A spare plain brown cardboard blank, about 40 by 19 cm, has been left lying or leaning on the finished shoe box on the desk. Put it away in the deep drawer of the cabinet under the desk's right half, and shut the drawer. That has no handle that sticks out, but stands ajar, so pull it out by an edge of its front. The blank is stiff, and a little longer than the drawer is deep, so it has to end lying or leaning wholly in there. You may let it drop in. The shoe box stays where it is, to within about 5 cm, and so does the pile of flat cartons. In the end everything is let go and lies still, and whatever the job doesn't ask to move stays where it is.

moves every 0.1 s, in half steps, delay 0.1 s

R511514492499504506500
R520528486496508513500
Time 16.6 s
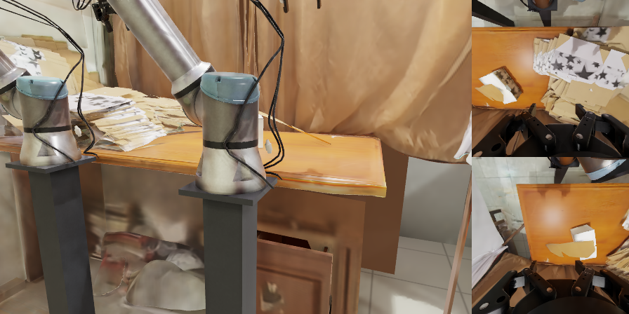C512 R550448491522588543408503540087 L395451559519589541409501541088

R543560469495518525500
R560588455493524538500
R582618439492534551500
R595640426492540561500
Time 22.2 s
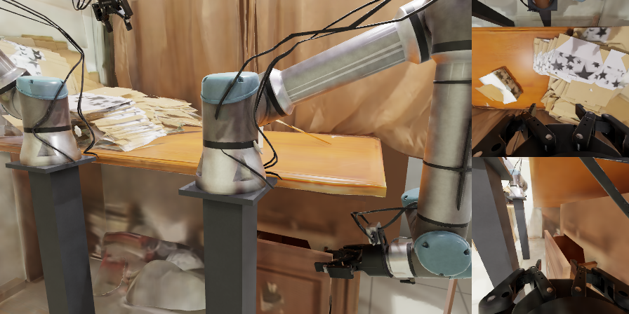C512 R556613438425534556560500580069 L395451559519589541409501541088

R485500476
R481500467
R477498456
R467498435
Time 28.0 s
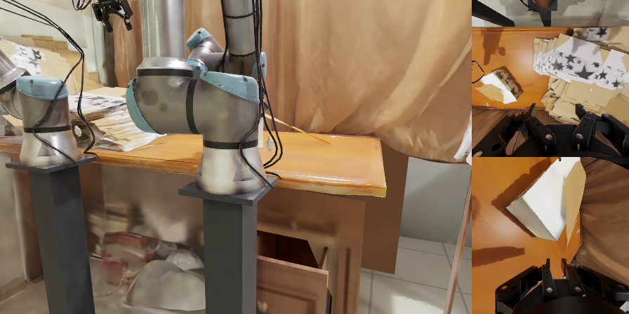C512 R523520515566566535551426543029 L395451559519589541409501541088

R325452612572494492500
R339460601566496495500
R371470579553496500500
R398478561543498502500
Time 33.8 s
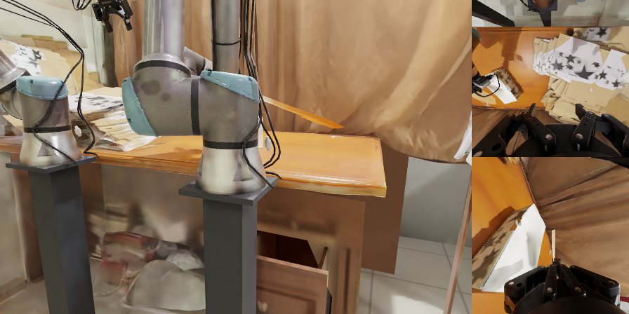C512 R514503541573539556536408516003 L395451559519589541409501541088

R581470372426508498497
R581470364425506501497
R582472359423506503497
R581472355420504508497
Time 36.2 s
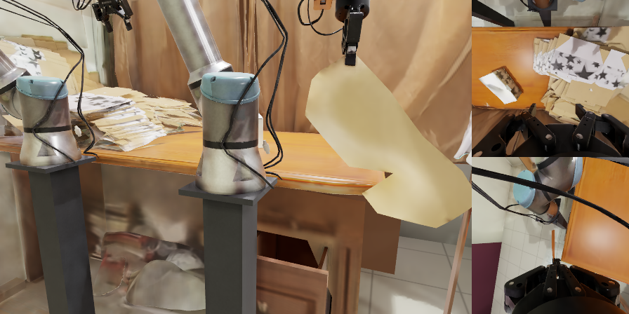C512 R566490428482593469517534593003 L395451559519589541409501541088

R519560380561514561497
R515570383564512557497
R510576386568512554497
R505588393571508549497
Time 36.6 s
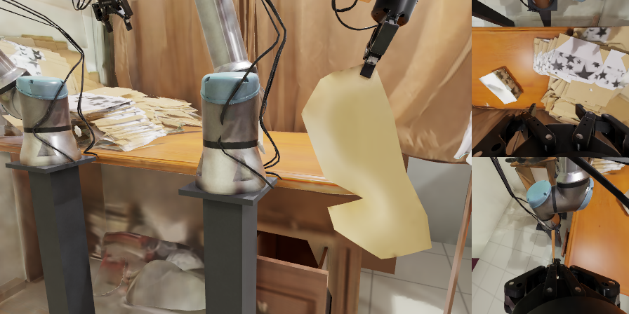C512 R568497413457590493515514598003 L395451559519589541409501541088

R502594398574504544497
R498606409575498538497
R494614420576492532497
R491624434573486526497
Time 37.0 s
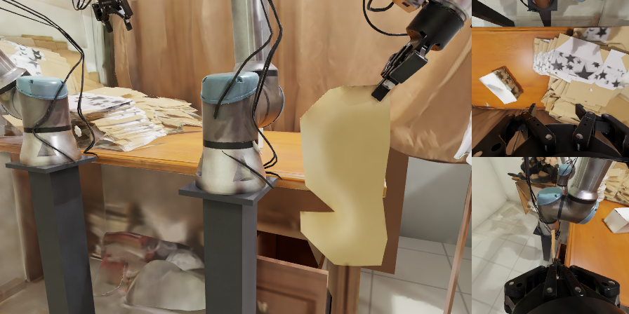C512 R568507403443580516516491598003 L395451559519589541409501541088

R487632445571482520497
R484638462566480515497
R481644475563478510497
R478646492558478507497
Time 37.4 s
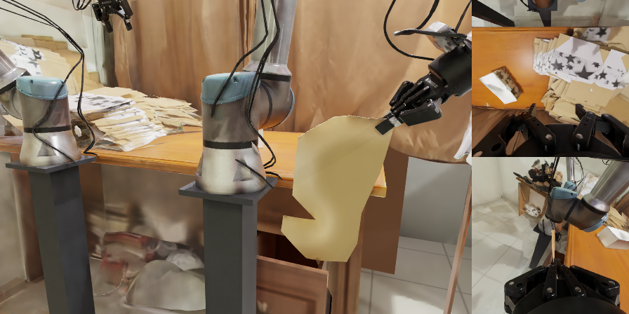C512 R567522395434567534511464593003 L395451559519589541409501541088

R476646503554478504497
R473644518547482503497
R471642526541486502497
R469640537533494502497
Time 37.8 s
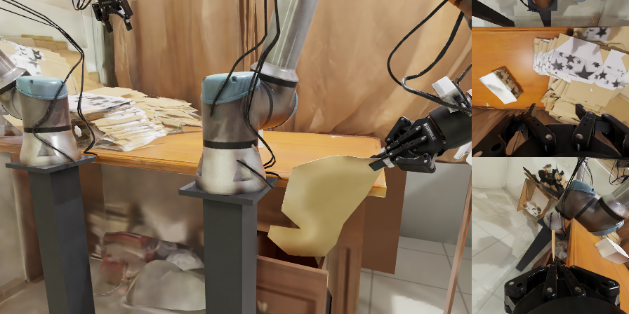C512 R565539395429557542504444583003 L395451559519589541409501541088

R466636545529498500497
R463632552522504500497
R463628558520508498497
R460624563518512496497
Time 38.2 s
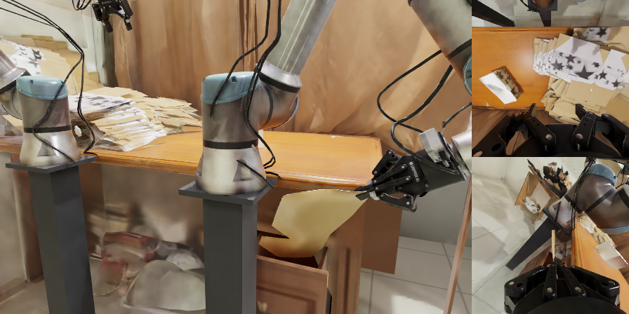C512 R561557401429551548503434575003 L395451559519589541409501541088

R458620567517514493497
R457614570516518489497
R455610570517518484497
R453604572517520480497
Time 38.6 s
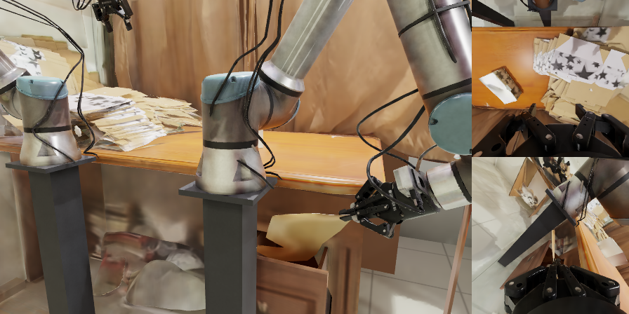C512 R557570407433550554505429571003 L395451559519589541409501541088

R452600575516520478497
R452594577514522477497
R453588581510522480497
R458582586507526482497
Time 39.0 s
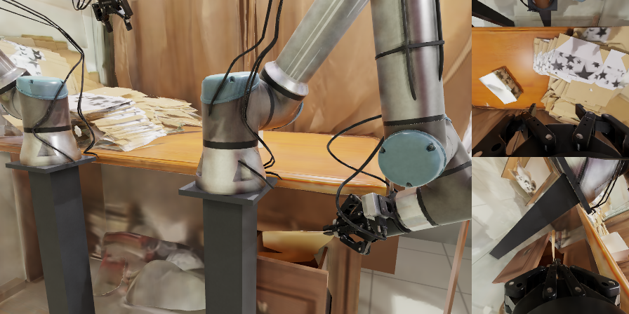C512 R551582416442552563504425566003 L395451559519589541409501541088

R463578591504526487497
R468572596499530494497
R475568601496534501497
R482562605493538507497
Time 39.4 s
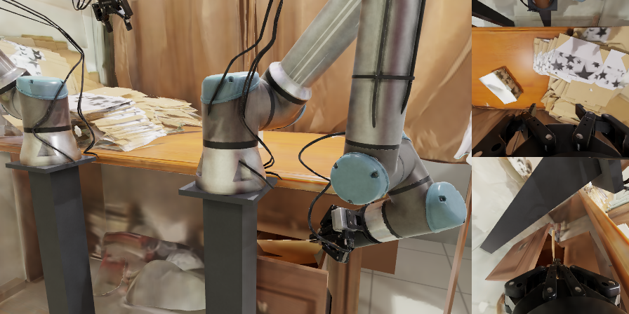C512 R547592426452554569506424564003 L395451559519589541409501541088

R487558607493542514497
R492546595493538516497
R494538583493534518497
R496524560496524513497
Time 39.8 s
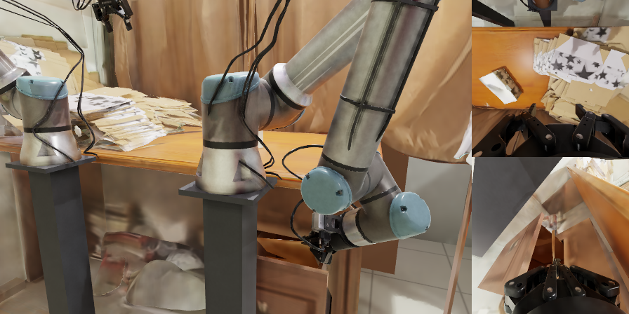C512 R545599438462555574520426565003 L395451559519589541409501541088

R498514539498516509497
R496506523499508506497
R496502513
R497500507
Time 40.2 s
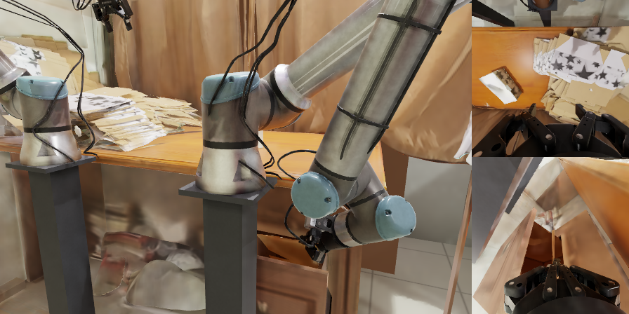C512 R545601443465555576528428564003 L395451559519589541409501541088

R497500505
R497500505
hold
hold
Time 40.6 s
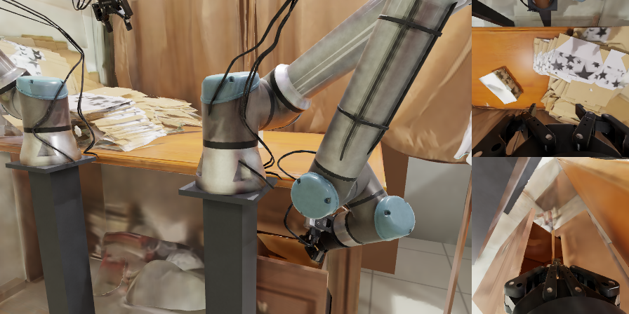C512 R545601444465554577529428564003 L395451559519589541409501541088

hold
hold
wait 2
R502500498500500498540
R502500498500500498540
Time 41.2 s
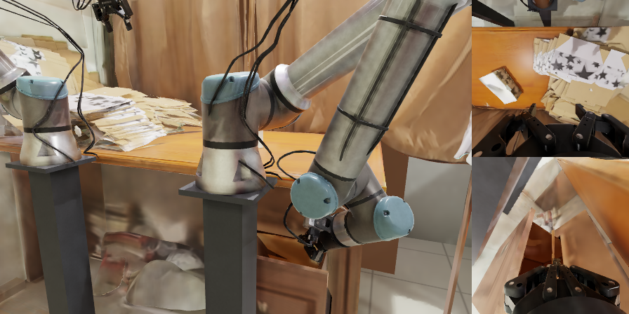C512 R545601444465554577529428564003 L395451559519589541409501541088

R503498495500500500540
R503496493500500500540
R503496493500500500528
R503498495500500500513
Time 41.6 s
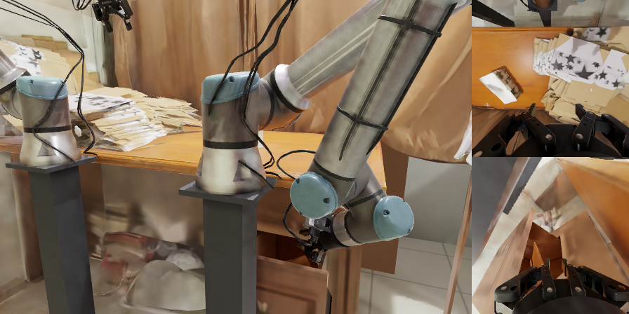C512 R545601444465554577529428563043 L395451559519589541409501541088

R503500495
R504500497
R504500497
hold
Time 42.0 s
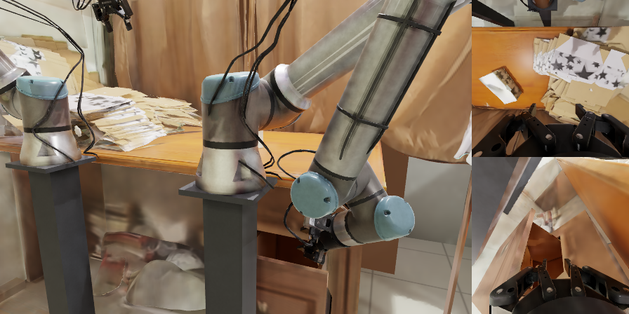C512 R545601444465554577529428563044 L395451559519589541409501541088

hold
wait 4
R497494484501506506500
R494486469501510514500
R488480431505518527500
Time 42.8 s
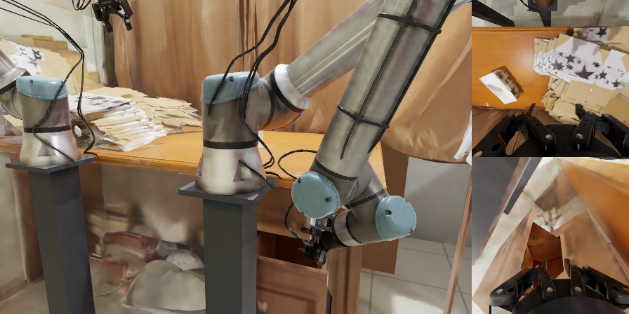C512 R545601443465553577530428563044 L395451559519589541409501541088

R484474397509526537500
R481498365518530539500
R481522343526532538500
R483564344534532528500
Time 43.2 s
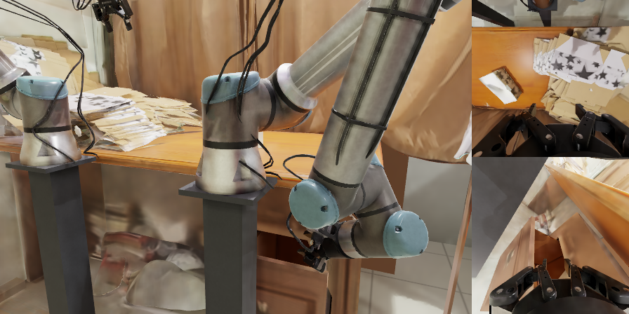C512 R544599432466547582544431557044 L395451559519589541409501541088

R487598352540532518500
R492620387540530508500
R497630421537528503500
R500610469529522500500
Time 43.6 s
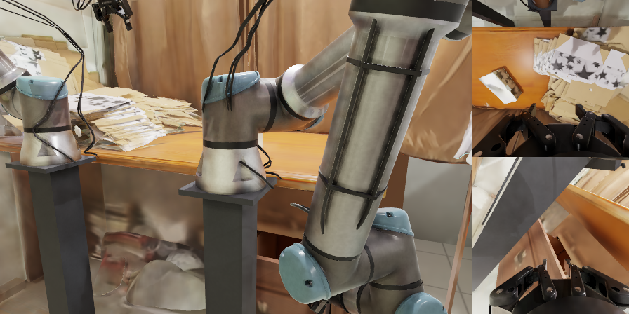C512 R543611413475529592558428538044 L395451559519589541409501541088

R504584507518514498500
R505554527512508500500
R509530537506504499500
R511516536
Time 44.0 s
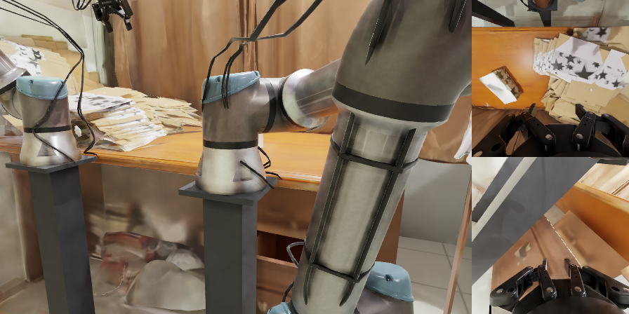C512 R544620413481522596560425529044 L395451559519589541409501541088

R511508536
R517504546
R521502557
R533500585
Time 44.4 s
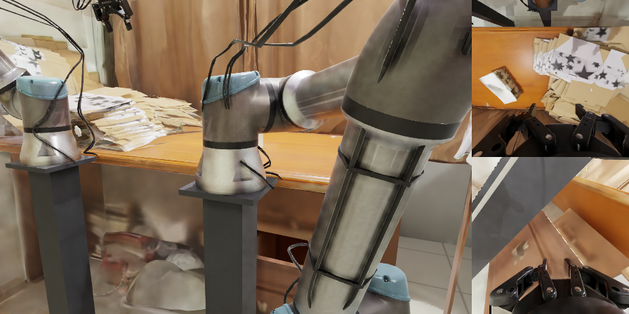C512 R545621416481522596560425529044 L395451559519589541409501541088

R544500609
R555498634
R563498653
R567498662
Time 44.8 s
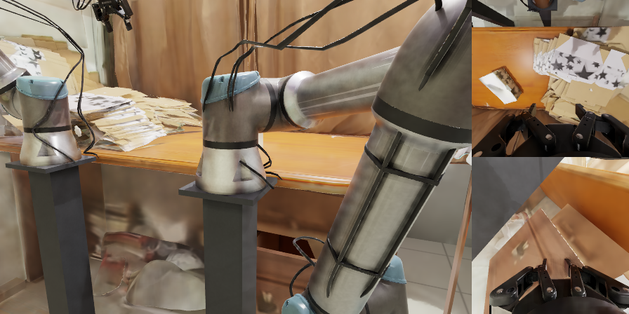C512 R551621430481522596560425529044 L395451559519589541409501541088

R568498666
R561498653
R554498640
R541498612
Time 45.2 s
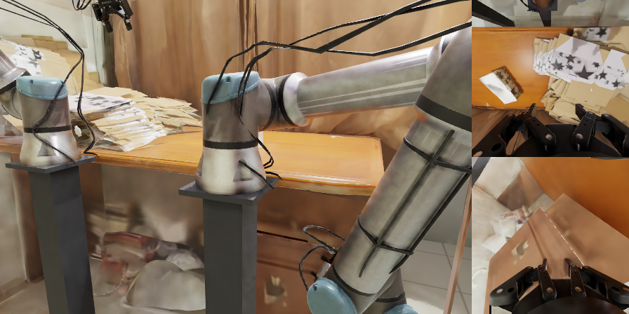C512 R560621448481522596560425529044 L395451559519589541409501541088

R530498588
R518500558
R511500535
R506502519
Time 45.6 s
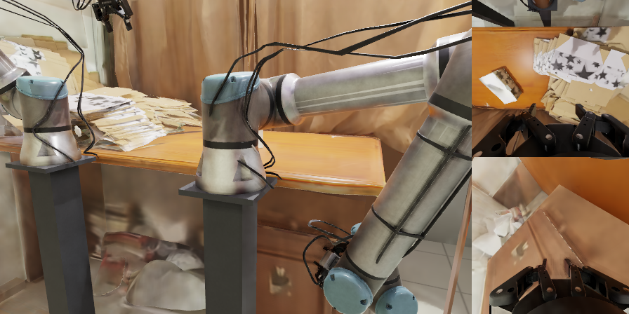C512 R563621458481522596560425529044 L395451559519589541409501541088

R502502510
R499502506
R499500504
hold
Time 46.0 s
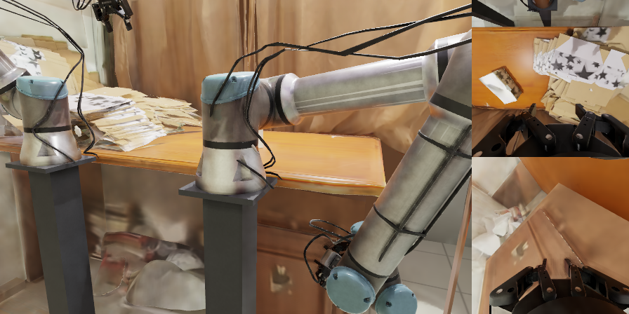C512 R564621459481522596560425529044 L395451559519589541409501541088

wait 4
R498500502
R500500502
R501500504
R503500504
R503500505
R503500504
R503500504
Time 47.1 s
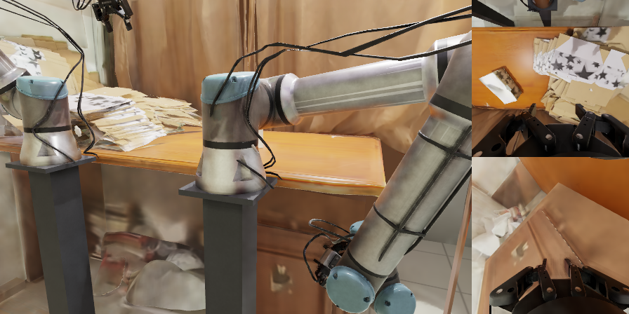C512 R564621460481521596560425528044 L395451559519589541409501541088

R503500504
R503500504
R503502504
R503502504
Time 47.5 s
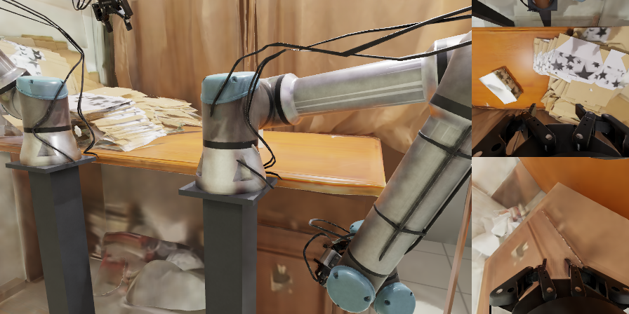C512 R564621460481521596560425528044 L395451559519589541409501541088

R500500500
hold
R500500498
R499498496
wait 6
R504494481
R507488462
R511474424
R517464391
R519458372500500500525
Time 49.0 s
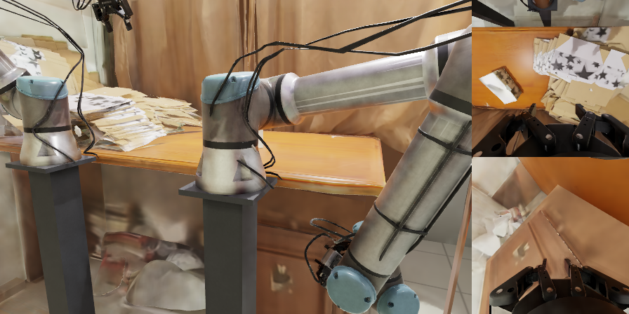C512 R564619456481521596560425528044 L395451559519589541409501541088

R519454362500500500525
R517460380500500500525
R515466399500500500525
R509476431500500500511
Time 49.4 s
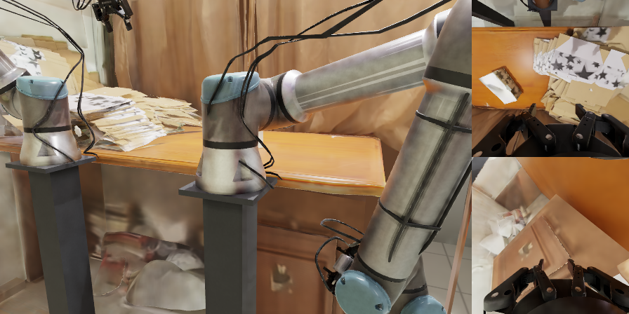C512 R567614439481521596560425528070 L395451559519589541409501541088

R506486458
R504492477
R502498489
R501500494
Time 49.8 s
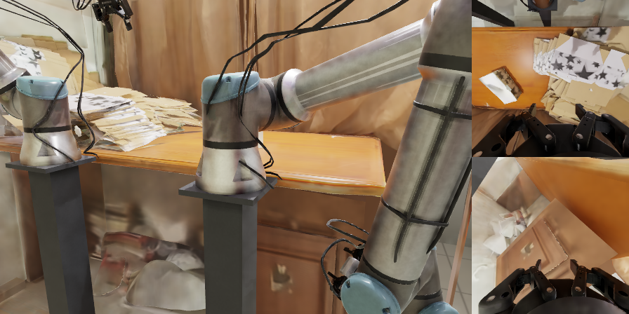C512 R567612434481521596560425528070 L395451559519589541409501541088

hold
hold
hold
hold
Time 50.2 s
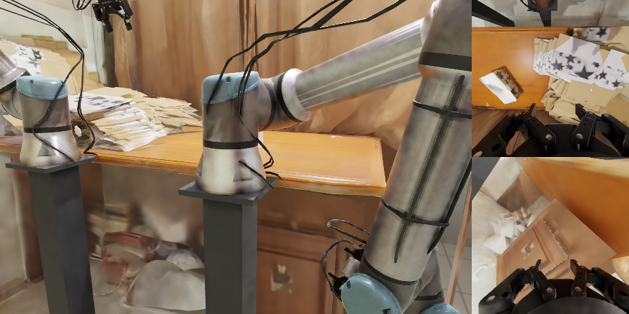C512 R567612434481521596560425528070 L395451559519589541409501541088

hold
hold
hold
hold
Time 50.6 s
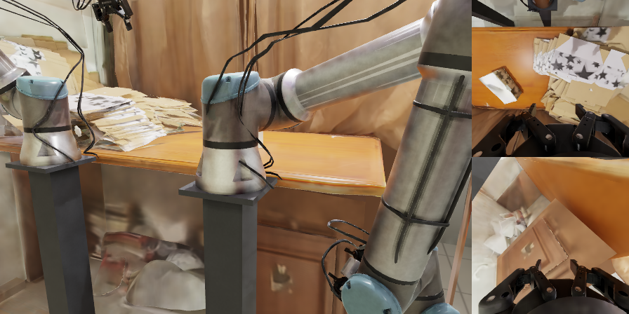C512 R567612434481521596560425528070 L395451559519589541409501541088

hold
hold
hold
hold
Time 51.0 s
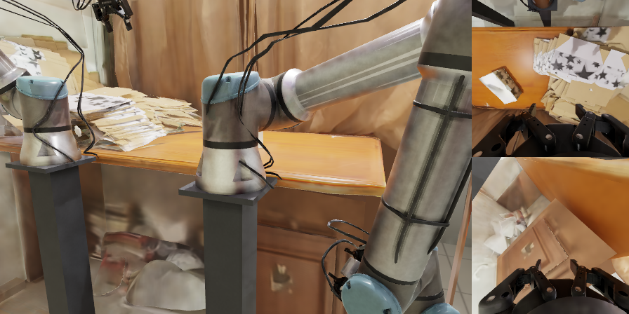C512 R567612434481521596560425528070 L395451559519589541409501541088

hold
hold
hold
hold
